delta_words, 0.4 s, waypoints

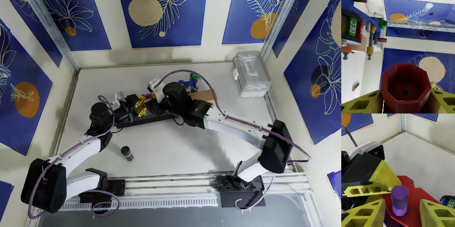R -103 649 476, -71 41 57, 64 5 76, 33. L -136 684 487, 80 3 60, -5 -99 11, 40. Camera 941, -3 85 53, 100 3 0

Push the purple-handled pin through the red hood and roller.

R right 9 up 18 near 9 tipaway 2 tipleft 3 open 1 L tipaway 0 close 3
